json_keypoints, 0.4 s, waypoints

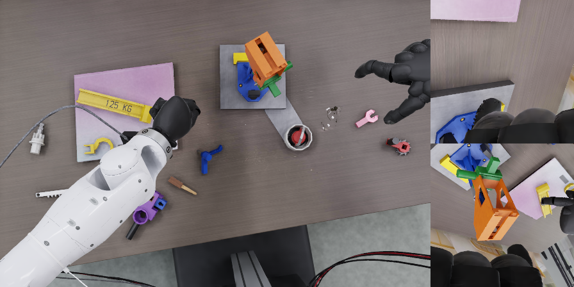R 448 -261 390, -40 67 -63, -92 -30 26, 73, tips -18 -96 203, -8 -192 200, -3 -123 118, 10 -123 107, 23 -120 99. L 510 130 159, 19 15 -97, 75 -66 5, 61, tips -40 104 201, -35 179 201, -27 122 116, -12 121 111, 6 120 104. Camera 347 50 1167, 8 -1 -100, -16 -99 0
{"right": {"points": [495.2, -341.5, 465.7, 490.2, -247.5, 378.0, 405.0, -275.5, 402.0], "thumb": [-17.6, -96.5, 202.7], "index": [-7.6, -191.8, 200.0], "middle": [-2.5, -122.6, 118.2], "ring": [10.1, -123.0, 107.3], "little": [23.5, -120.3, 99.0]}, "left": {"points": [487.0, 112.1, 275.1, 541.0, 103.7, 160.7, 479.8, 157.3, 156.9], "thumb": [-40.5, 103.9, 200.6], "index": [-34.7, 178.6, 200.7], "middle": [-27.4, 122.3, 116.5], "ring": [-11.8, 120.6, 111.4], "little": [6.1, 119.5, 103.6]}}

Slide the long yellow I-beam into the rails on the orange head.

{"right": {"points": [495.1, -341.5, 465.8, 491.0, -247.2, 377.9, 404.1, -275.7, 402.3], "thumb": [-17.2, -96.7, 202.7], "index": [-7.2, -191.5, 200.0], "little": [23.5, -120.3, 99.1]}, "left": {"points": [525.6, 207.4, 194.4, 577.6, 219.2, 79.5, 503.4, 252.1, 78.0]}}
